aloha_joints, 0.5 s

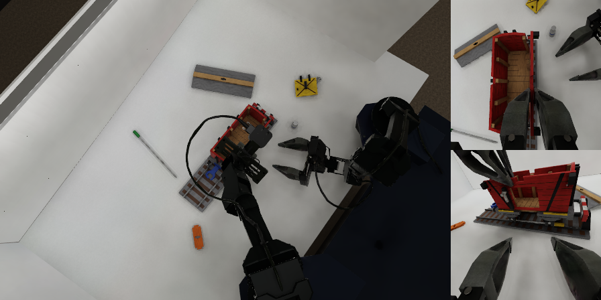R joints 85 40 62 63 -77 21, 193 -43 62, 89 35 -30, 31 -94 -18, 66. L joints -34 5 37 -42 32 93, 279 20 142, 11 -50 -86, -99 3 -14, 5. Camera 177 251 1280, 13 -17 -98, -80 -60 0
[-0.591, 0.090, 0.649, -0.730, 0.551, 1.623, 0.07, 1.491, 0.704, 1.079, 1.094, -1.352, 0.370, 0.95]

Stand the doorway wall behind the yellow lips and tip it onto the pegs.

[-0.588, 0.096, 0.671, -0.775, 0.533, 1.668, 0.00, 1.490, 0.704, 1.079, 1.094, -1.352, 0.370, 0.95]
